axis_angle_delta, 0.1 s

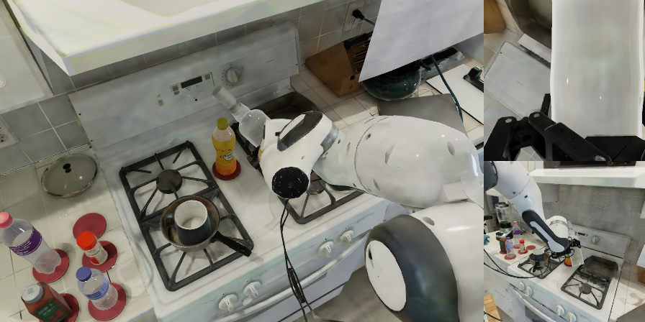R 642 68 201, 82 -9 -56, -30 77 -57, 81. Camera -4 260 959, 60 -11 -79, -18 -98 0

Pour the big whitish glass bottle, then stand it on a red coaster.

position: -4.3 1.6 2.6; rotation: -0.84 0.00 0.55 11.9; gripper: 4.1
